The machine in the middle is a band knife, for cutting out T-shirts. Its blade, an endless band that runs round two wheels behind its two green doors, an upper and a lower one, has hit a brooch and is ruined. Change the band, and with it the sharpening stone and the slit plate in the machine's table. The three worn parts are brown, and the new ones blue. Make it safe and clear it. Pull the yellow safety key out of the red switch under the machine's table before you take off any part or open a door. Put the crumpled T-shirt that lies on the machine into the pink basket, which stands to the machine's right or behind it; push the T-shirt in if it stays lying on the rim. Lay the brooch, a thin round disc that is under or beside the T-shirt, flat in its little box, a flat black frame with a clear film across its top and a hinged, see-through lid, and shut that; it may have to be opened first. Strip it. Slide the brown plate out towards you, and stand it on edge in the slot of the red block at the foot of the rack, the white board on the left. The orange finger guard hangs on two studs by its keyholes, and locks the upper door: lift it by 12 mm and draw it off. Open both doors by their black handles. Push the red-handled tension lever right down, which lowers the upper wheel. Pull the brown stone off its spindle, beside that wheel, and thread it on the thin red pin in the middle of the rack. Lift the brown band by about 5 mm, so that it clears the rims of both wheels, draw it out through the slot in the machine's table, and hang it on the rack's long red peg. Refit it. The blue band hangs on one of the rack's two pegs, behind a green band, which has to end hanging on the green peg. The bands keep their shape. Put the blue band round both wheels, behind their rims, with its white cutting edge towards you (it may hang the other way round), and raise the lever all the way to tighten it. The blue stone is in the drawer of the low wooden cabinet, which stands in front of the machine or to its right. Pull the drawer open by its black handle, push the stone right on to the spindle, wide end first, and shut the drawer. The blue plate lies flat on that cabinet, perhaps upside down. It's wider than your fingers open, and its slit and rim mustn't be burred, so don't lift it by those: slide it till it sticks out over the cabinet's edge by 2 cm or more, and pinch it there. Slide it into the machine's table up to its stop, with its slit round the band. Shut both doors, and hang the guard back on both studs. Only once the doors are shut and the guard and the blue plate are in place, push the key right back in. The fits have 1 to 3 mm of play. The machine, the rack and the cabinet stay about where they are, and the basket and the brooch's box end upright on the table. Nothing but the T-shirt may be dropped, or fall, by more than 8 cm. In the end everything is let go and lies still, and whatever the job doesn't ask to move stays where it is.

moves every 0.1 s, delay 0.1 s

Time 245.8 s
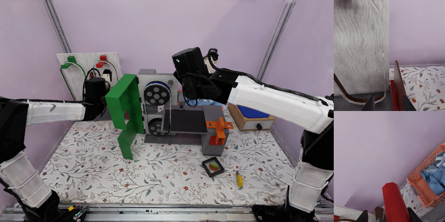C540 R514566391504521598568571482045 L434604421505524597600499495036

R494488497503498506500
R494488497503498506500
R500494498502497508500
R505499499502497511500
R507502492501497513500
R507504485501496514500
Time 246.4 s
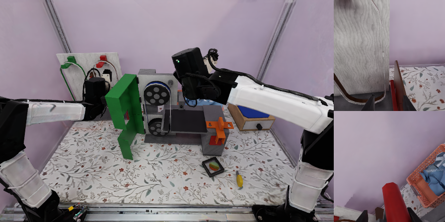C540 R514565391504520598566573483045 L434604421505524597600499495036

R507503477499496510505
R507502472498497506505
R509502471497499502500
R511504477
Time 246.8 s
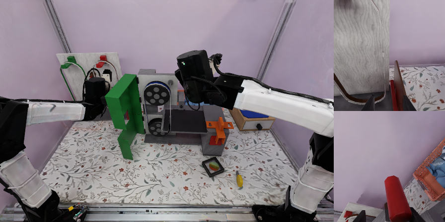C540 R514564387498518598559579487050 L434604421505524597600499495036

R513503478
R514503479
R519508484497503497500
R525521495494507492500
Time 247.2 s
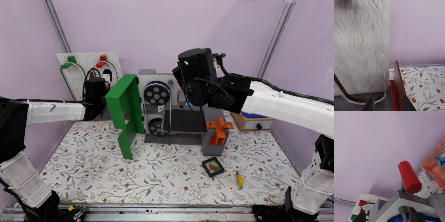C540 R510557379489514598553585493050 L434604421505524597600499495036

R525531499493508489500
R524535499492509487500
R525535498492509486500
R527536501492510486500
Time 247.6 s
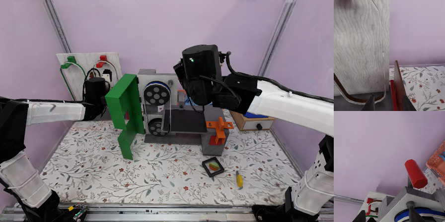C540 R510555376487512598549587495050 L434604421505524597600499495036

R529535503492510485500
R530534505492510485500
R530534505493510485500
R530533505493510485500
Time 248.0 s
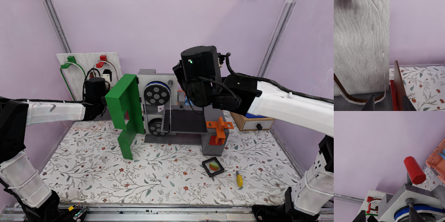C540 R509555375487513598549587495050 L434604421505524597600499495036

R529533505493510485500
R527533505493509485500
R521531504493507486500
R515526505494505488500
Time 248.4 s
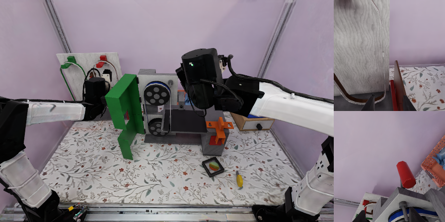C540 R513558375492515599551585491050 L434604421505524597600499495036

R510518503495503490500
R505512500496501493500
R501508499497500495500
R499505499498499497500
